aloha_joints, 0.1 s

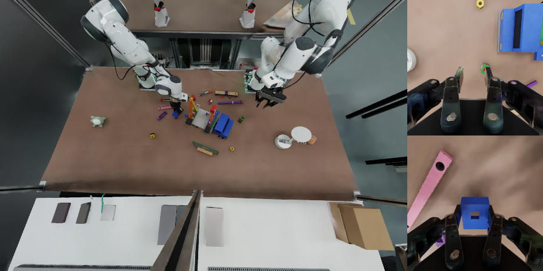R joints 6 17 37 -143 -52 149 -51, 333 -220 39, 17 -14 -98, 64 77 0, 44. L joints -64 -32 39 -134 22 119 -12, 452 368 365, 19 -8 -98, -42 -91 0, 32. Camera 877 25 1053, -31 0 -95, -2 100 0
[-1.110, -0.559, 0.679, -2.336, 0.382, 2.071, -0.214, 0.38, 0.101, 0.304, 0.638, -2.488, -0.911, 2.600, -0.893, 0.52]

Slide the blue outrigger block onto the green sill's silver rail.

[-1.110, -0.559, 0.679, -2.336, 0.382, 2.071, -0.214, 0.38, 0.012, -0.024, 0.807, -2.569, -0.475, 2.534, -1.254, 0.05]
